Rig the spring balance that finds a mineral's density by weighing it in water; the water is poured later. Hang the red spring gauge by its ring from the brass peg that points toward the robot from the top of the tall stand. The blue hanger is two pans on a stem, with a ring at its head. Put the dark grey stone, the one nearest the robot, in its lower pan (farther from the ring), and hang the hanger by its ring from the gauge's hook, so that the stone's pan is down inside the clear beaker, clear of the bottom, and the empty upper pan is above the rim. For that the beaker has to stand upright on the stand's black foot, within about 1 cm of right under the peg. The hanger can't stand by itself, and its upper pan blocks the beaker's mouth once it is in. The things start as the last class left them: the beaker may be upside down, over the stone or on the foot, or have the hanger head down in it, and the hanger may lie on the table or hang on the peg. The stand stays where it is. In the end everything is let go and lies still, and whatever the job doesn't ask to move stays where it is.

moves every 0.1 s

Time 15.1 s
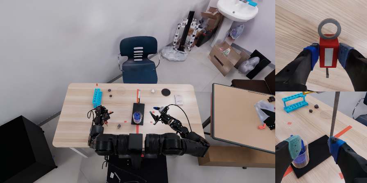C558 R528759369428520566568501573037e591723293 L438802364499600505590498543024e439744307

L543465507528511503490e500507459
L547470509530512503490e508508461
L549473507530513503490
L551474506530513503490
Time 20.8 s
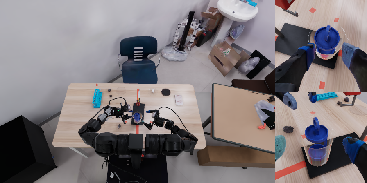C558 R514778363412520544545501589079e581735302 L496777367580558516519500402035e427732315

hold
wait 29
L506505501499499500500
L512509503
L517512503
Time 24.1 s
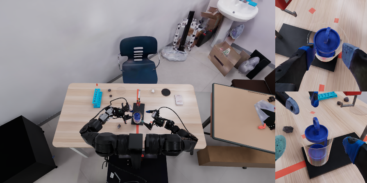C558 R514778363412520544545501589079e581735303 L499779368580558516520500402035e429733316

L517513504499499501500e510500514
L515511504e508497515
L514509504
L509504503499500500466
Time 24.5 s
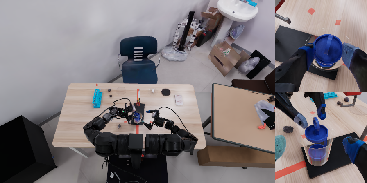C558 R514778364412520544545501589079e581735303 L504783369579559516520499402028e432733320

L504502501499499500466
L500500501500499500479
Le498494505
Le497494505
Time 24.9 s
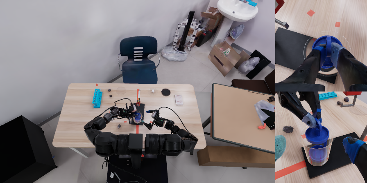C558 R514778364412520544545501589079e581735303 L505784369579559516520499402005e433733321

hold
L499493501
L501486499
L503480500
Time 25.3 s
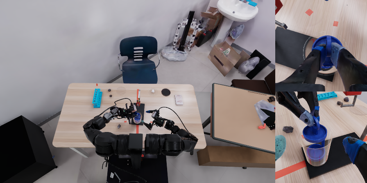C558 R514778364412520544545501589079e581735303 L505782368578560515520498402005e432732322

L504478501
L503486501
L502494501
L501498501
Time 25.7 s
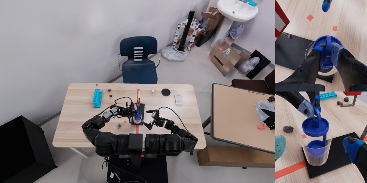C558 R514778364412520544545501589079e581735303 L506777368579560515520499402005e430730322

hold
hold
hold
hold
hold
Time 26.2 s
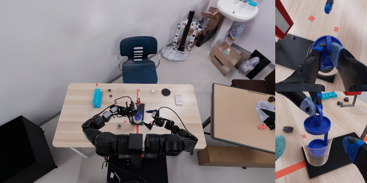C558 R514778364412520544545501589079e581735303 L506777369579559516521499402005e430730322

hold
hold
hold
R492502504
R484504508
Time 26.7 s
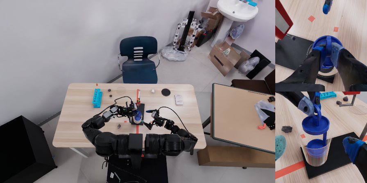C558 R514778364413520544545501589079e581735303 L506776369579559516521499402005e430730322

R476505510
R475505510
R478505508501500500500
R481505507
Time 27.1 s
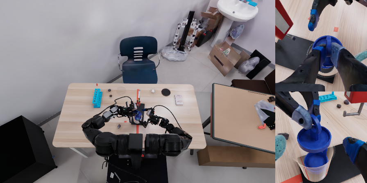C558 R505780369413519545546501589079e574739307 L506776369579559516521499402005e430730322

R489504503500500500460
R495501501500500500460
R499501500500500499469
R499501500500500499487
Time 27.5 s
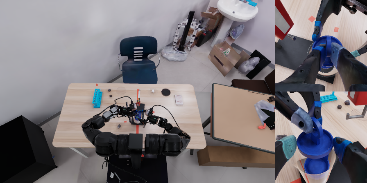C558 R503780369413519545546501589050e573740308 L506776369579559516521499402005e430730322

R499501500500500499487
R499501500500500499487e502497505
Re502497505 L500500499500500500516
L501500499500500500516
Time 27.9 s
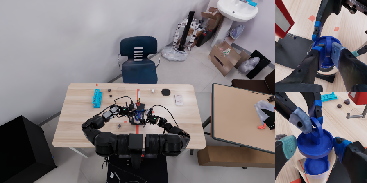C558 R503781370413520545546500589050e573739309 L506776369579559516521499402012e430730322

L501500499500501500513
hold
hold
hold
